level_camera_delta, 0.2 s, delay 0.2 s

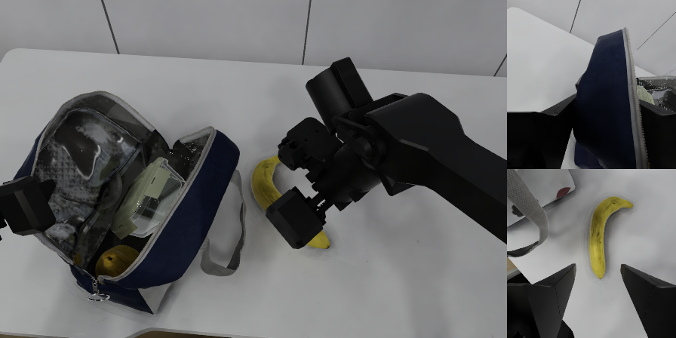R 84 548 330, -24 94 26, 73 0 68, 55. L -291 507 320, 33 49 81, 88 -46 -9, 50. Camera 673, 0 82 57, 100 0 0

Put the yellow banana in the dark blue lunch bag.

R499507501500500500499 L500500500500500500493
